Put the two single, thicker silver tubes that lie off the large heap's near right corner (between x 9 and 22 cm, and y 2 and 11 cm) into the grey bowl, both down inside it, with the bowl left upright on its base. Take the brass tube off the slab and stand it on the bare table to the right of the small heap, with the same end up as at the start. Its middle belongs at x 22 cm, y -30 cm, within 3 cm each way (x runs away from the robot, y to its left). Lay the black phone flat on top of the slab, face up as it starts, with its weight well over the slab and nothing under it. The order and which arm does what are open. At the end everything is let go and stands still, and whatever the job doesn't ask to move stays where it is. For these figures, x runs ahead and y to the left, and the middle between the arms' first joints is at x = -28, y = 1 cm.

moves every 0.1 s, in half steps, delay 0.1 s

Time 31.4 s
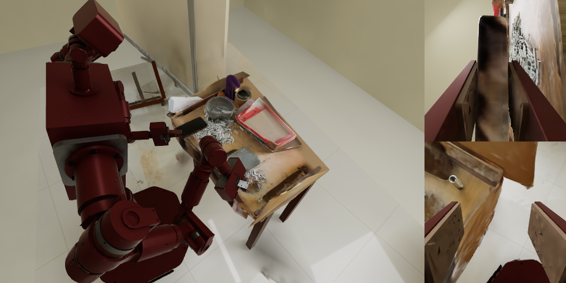C551 R527701344546586479459500409042e473689314 L460717436600501508499600499015e368687492

L575494425501504498490
L575496425
L575496425500504500490
L573494424
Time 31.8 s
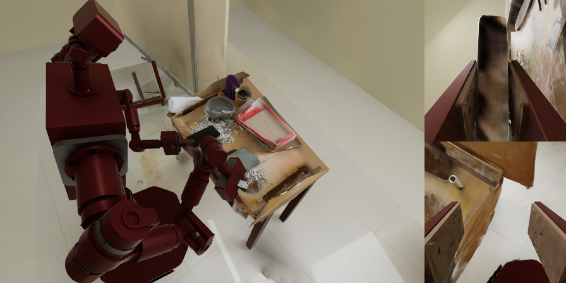C551 R527701344546586479459500409042e473689314 L476717420600501505499600499015e381691479

L574494427500504500490
L575494425501506498490
L575494425
L573494424500504500490
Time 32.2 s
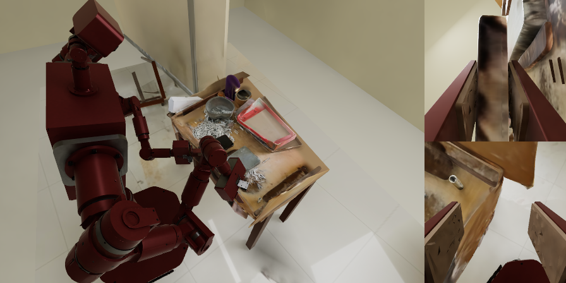C551 R527701344546586479459500409042e473689314 L492716404600500503500600500015e393690464

L573494424
L564496436498504499490
L554496444
L538512466
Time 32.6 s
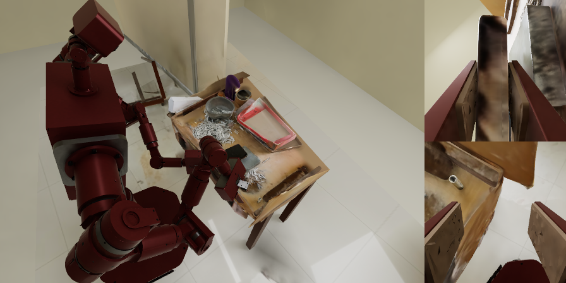C551 R527701344546586479459500409042e473689314 L506716391600500500500600499015e402687450

L525528482
L514528493
L506522496
L503516499
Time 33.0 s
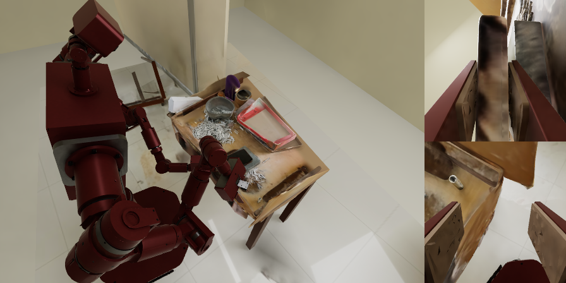C551 R527701344546586479459500409042e473689314 L510721389600500500500600499015e405686442

L500512500
L501506498
hold
hold
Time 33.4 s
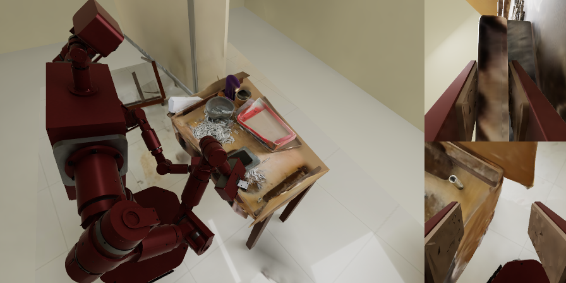C551 R527701344546586479459500409042e473689314 L510723389600500500500600499015e405685440

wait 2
L500500500500500500518
L500500500500500500518
L500500500500502500506
hold
